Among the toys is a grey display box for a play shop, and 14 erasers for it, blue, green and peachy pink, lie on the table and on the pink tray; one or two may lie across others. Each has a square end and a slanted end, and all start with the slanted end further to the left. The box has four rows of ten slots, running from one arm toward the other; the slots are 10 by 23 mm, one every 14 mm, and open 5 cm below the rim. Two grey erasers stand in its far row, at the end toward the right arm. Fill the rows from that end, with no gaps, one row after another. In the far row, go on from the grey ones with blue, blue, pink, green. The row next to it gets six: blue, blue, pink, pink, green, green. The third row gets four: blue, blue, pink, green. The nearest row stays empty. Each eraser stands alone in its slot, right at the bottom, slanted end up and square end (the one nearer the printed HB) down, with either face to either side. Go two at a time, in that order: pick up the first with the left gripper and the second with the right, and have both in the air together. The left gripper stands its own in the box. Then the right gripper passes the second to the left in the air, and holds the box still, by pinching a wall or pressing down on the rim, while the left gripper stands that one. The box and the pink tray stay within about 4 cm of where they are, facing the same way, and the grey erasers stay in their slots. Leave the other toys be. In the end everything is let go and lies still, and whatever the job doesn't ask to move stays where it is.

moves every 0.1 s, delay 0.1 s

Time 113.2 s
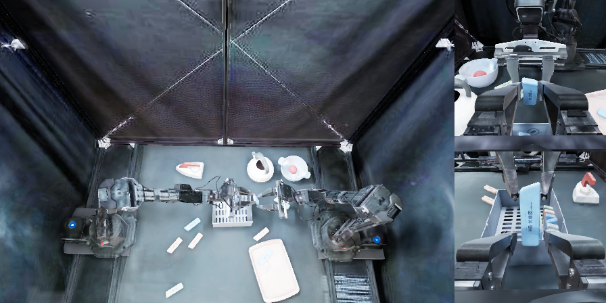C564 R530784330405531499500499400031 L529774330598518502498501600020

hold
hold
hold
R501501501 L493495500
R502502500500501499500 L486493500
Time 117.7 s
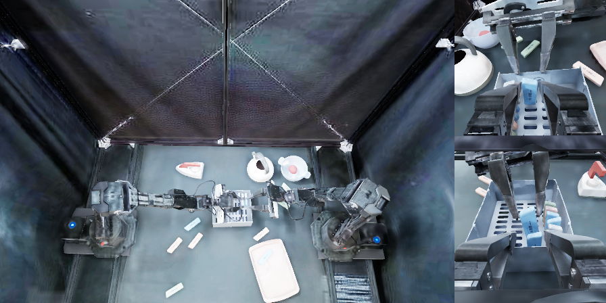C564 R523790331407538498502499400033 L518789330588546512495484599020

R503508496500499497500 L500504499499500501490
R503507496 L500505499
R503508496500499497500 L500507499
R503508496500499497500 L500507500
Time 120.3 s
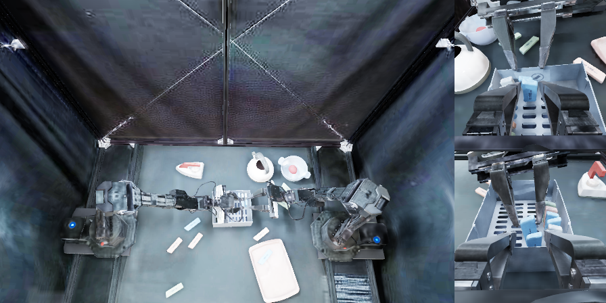C564 R523790331407538498502499400033 L518793330587547512495485599025

R502507496500499497500
R503508497500499497500
R503508497500499497500
R503508496500499497500 L500492499501501499500
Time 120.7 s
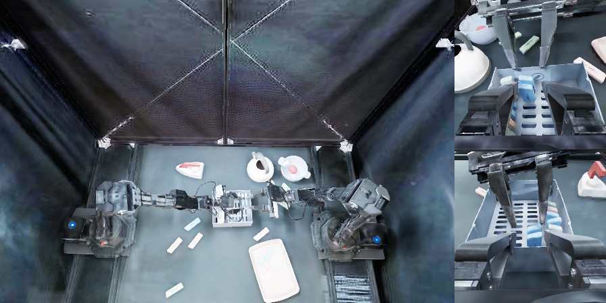C564 R523790331407538498502499400033 L518793330587547512495485599029

R503508496500499497500 L500484499501501497500
R501504497501499498500 L500477499501500496500
R501500497502499499500 L500472500501500495500
R501497497502499500500 L491469494505502497500
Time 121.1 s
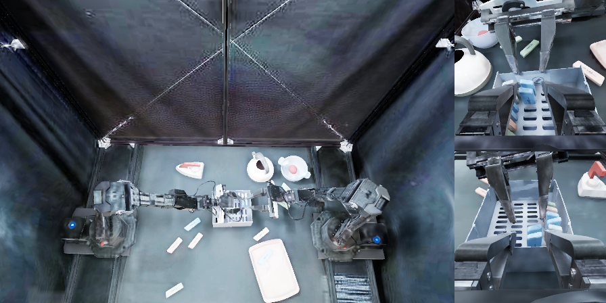C564 R523790331407538498502499400033 L518790330589545512495484599029

R501492497503499501500 L481468489508505500500
R502485497504499503500 L473470483510508503505
R503482496504499504500 L470473479512510505505
R503486497503499503500 L477482483510508504500
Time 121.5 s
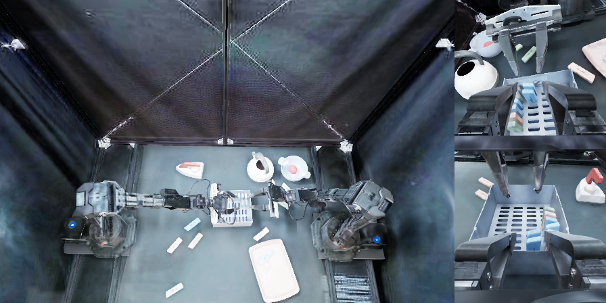C564 R523787330407536499502503400033 L512780327589545511501475597032

R505486493509500501500 L476489483511509506500
R508485488515501498500 L473494482513510508500
R509488485519501496500 L468498479516512510500
R509493483519500494500 L468500478516513511500
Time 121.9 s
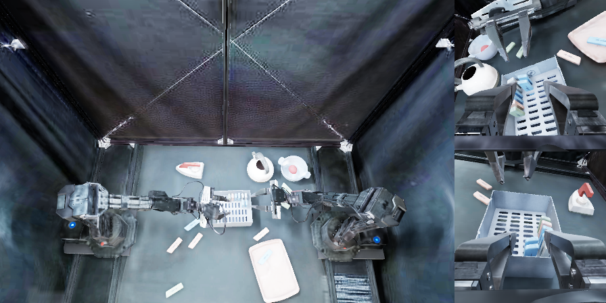C564 R524782329406535505501517401033 L503777322586551508514462591033

R510501484517500491500 L467501478515513510500
R511504484515500489500 L467503479516513510500
R513507482514499486500 L467503480516514510500
R513508481513497485500 L468504480516514510500
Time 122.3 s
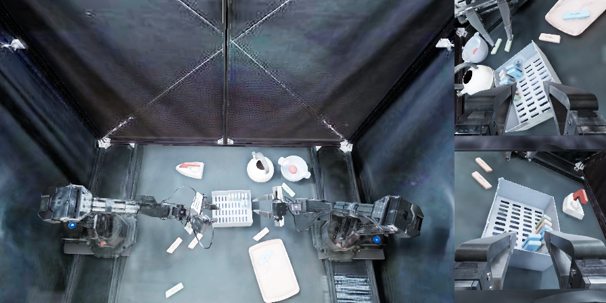C564 R527781324411543514505540408033 L491777315580560506533448579033

R513508480511496484500 L469504480516514510500
R514509480509495483500 L468505481515514509500
R513508480505494482505 L469505481515514508500
R511506481503493482505 L470505482515514508500
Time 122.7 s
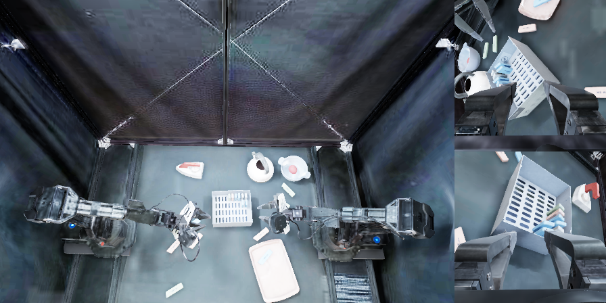C564 R532784317420558516520550416033 L481777308574567505552438559033

R509504484501493483500 L470505482516515508500
R505502488499495488500 L480505489511510506500
R504502487496496488500 L480506490510510505500
R505504485494494486500 L477506488512512505500
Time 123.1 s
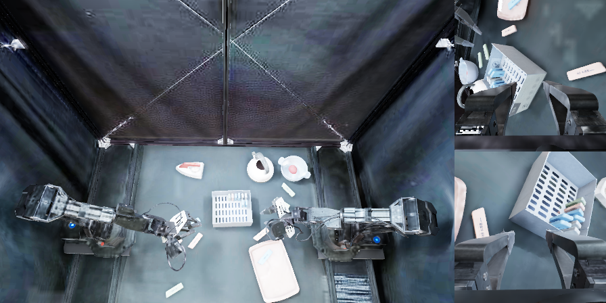C564 R536787313432572513536547419037 L472777302570571505564434540033

R505506484492492483500 L473506484515515506500
R505509485491494484500 L472506482515517506505
R505512487491495484500 L472507484516517506505
R504521489491496484500 L473508486515516506500
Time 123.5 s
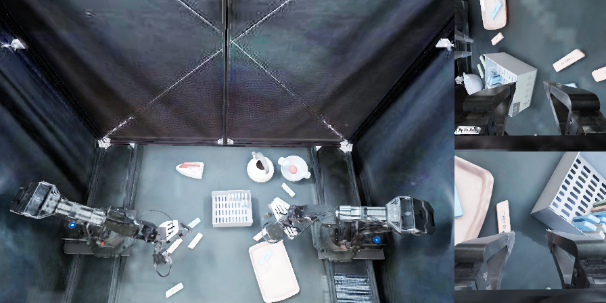C564 R539790308447585501551533420037 L463778297567574504573433515036

R504529491492497483500 L474507486515517505500
R502532494492498483500 L476509488516516505500
R501532495492499483500 L477511489516516506500
R499519498495500489500 L479513490517516507500
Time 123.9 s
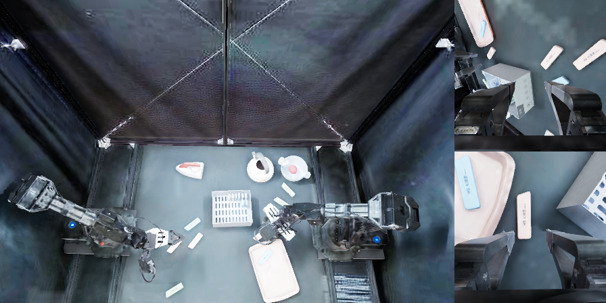C564 R541799305463593492559516421037 L456779293565576504576435492038

R499507499498499495500 L481514492517515507500
L481518492516515508500
R498499500 L481522492516514509500
R498498500 L483530494517512512500
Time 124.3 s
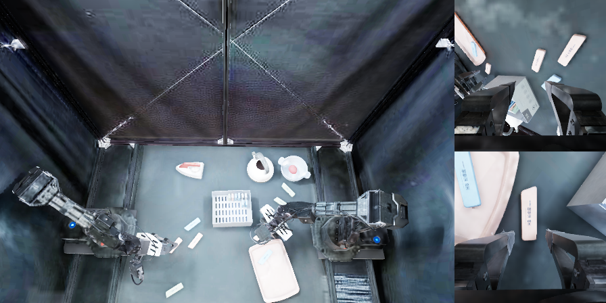C564 R541805305473595488560507420037 L448783288561579506575446463038

R498498499 L486535496518510514500
R498499500 L491526499512506510500
L494524501511504509500
L496524501512504509500
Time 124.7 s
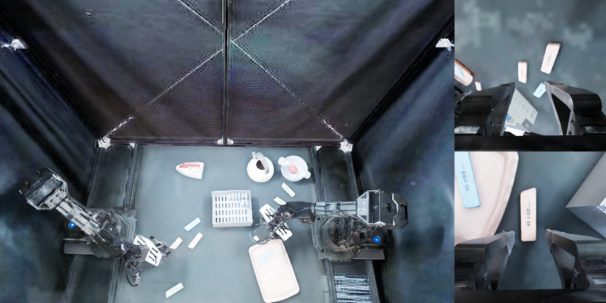C564 R541804305473595487560507420037 L445791286552584513576461448038

L496524501512504510500
L499515499508503507500
L500511499507503505500
L500511499506503505500
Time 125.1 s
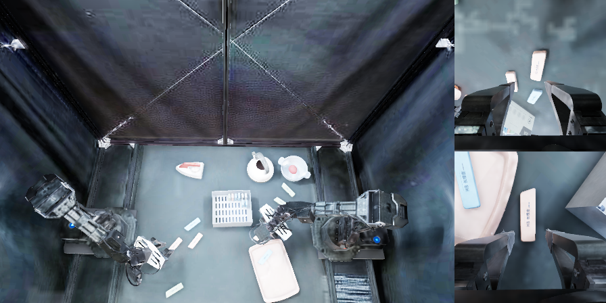C564 R541804305473595487560507420037 L443799287544587521577475441038

L500510498506503504500
L500509498506502504500
L500509498506502504500
L500509499505502504500
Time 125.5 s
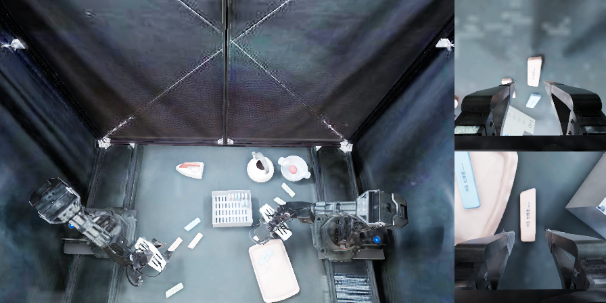C564 R541804305473595487560507420037 L442802287540588525576483438038

L500508499505502503500
L500506500504501502500
L501503499503501501500
hold
